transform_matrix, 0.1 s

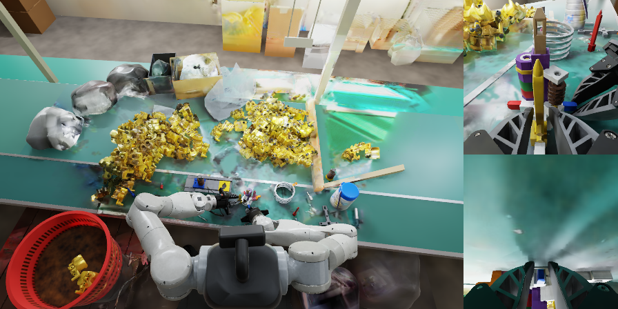R 372 -83 17, 68 18 -71, -26 97 0, 19. L 409 -26 51, 22 -86 -45, -97 -24 -1, 17. Camera -119 31 1310, 54 -2 -84, -5 -100 -1
right matrix: -0.684 -0.257 0.683 0.372 -0.179 0.966 0.185 -0.083 -0.708 0.004 -0.707 0.017; gripper: 0.019
left matrix: 0.102 -0.970 0.222 0.409 -0.439 -0.244 -0.865 -0.026 0.893 -0.010 -0.451 0.051; gripper: 0.017

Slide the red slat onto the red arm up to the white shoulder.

right matrix: -0.683 -0.257 0.684 0.367 -0.178 0.966 0.185 -0.084 -0.708 0.004 -0.706 0.024
left matrix: 0.102 -0.970 0.220 0.406 -0.440 -0.243 -0.865 -0.016 0.892 -0.009 -0.451 0.057
